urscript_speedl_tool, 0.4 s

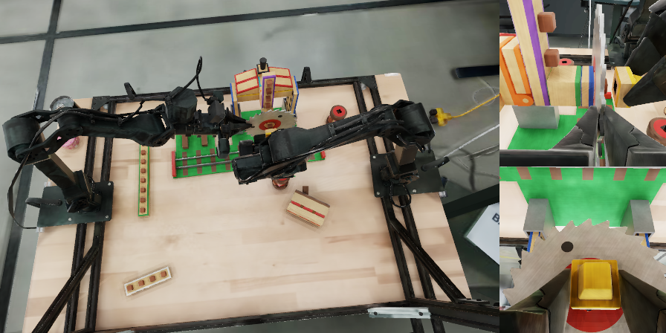R 47 713 362, -8 70 71, -99 1 -13, 31. L -19 700 391, 96 26 13, 13 0 -99, 3. Camera 890, -2 93 36, 100 2 0

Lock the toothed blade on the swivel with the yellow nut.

speedl(in_tool([-0.008, 0.001, 0.008, 0.00, 0.03, 0.00]), a=5) # right
rq_move(255) # right
speedl(in_tool([0.000, 0.000, 0.000, 0.00, 0.00, 0.00]), a=5) # left
rq_move(255) # left
